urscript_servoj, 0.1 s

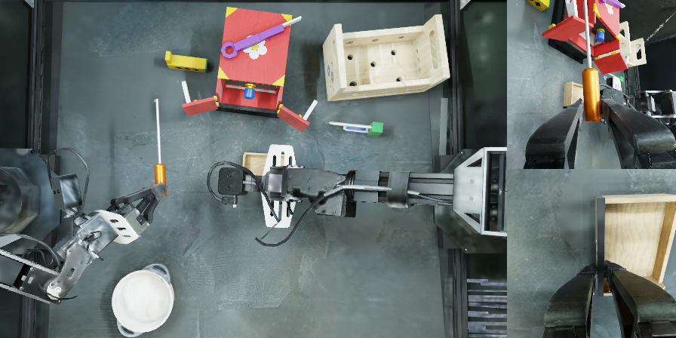R joints -4 20 18 1 45 -1, 27 -53 28, 0 10 -99, 100 -5 0, 5. L joints -32 -14 50 -108 -68 -6, 18 150 193, 67 -59 -46, 4 -58 81, 17. Camera 3 4 952, 7 -2 -100, 0 -100 2
servoj([-0.0777, 0.3516, 0.3101, 0.0151, 0.7865, -0.0194]) # right
rq_move(232) # right
servoj([-0.5537, -0.2427, 0.8666, -1.8791, -1.1953, -0.1005]) # left
rq_move(184) # left

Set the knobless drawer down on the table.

servoj([-0.0287, 0.3365, 0.2525, -0.0158, 0.8613, 0.1517]) # right
rq_move(255) # right
rq_move(255) # left
